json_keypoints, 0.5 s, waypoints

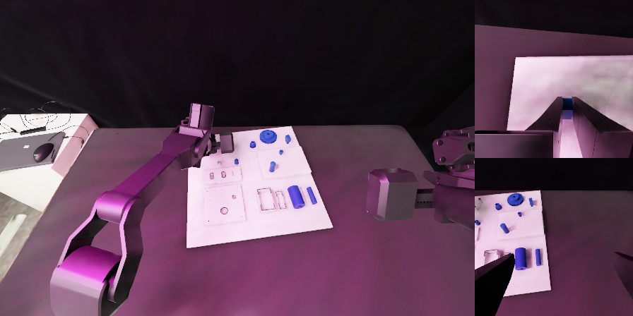R 350 -251 265, 75 0 -66, 0 -100 0, 86. L 624 122 47, 69 6 -72, 9 -100 0, 7. Camera 185 7 548, 60 1 -80, -1 -100 -3
{"right": {"points": [260.6, -251.0, 344.8, 350.5, -198.0, 265.3, 350.4, -304.0, 265.2]}, "left": {"points": [540.9, 114.8, 133.5, 624.8, 108.9, 46.9, 622.4, 135.8, 47.0]}}

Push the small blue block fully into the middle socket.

{"right": {"points": [260.7, -251.0, 344.9, 350.6, -198.0, 265.4, 350.5, -304.0, 265.3]}, "left": {"points": [454.7, 100.5, 149.3, 532.4, 89.8, 58.0, 530.2, 109.6, 56.0]}}
